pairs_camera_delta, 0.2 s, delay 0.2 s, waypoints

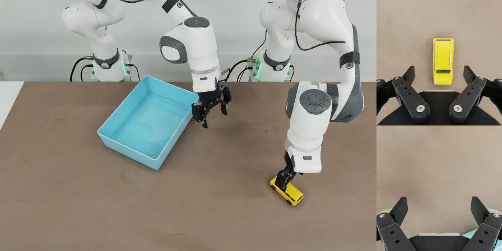R 92 -16 974, 21 78 60, -78 50 -38, 88. L 328 178 903, 9 69 72, -77 51 -39, 88. Camera 893, 1 -59 -80

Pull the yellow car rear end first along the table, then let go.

R: position x=+40 y=+10 z=+30 rotation rx=+0.0 ry=+0.0 rz=+0.0 grip=-58 | L: position x=+5 y=+25 z=+25 rotation rx=-0.1 ry=+0.1 rz=+0.1
